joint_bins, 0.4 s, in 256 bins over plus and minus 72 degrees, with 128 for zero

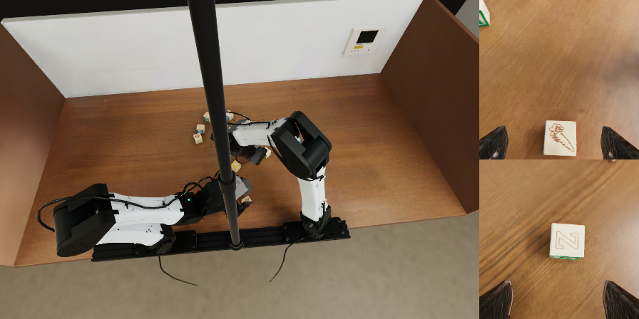R joints 43 109 70 -52 38 89, 309 -96 69, 39 -47 -79, -72 -69 6, 60. L joints -69 65 14 12 -5 -4, 125 -24 79, 37 -69 -62, -88 -47 0, 67. Camera -196 8 865, 51 -3 -86, -9 -100 -1

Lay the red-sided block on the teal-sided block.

130 133 126 130 139 136 168 128 128 128 128 128 128 168
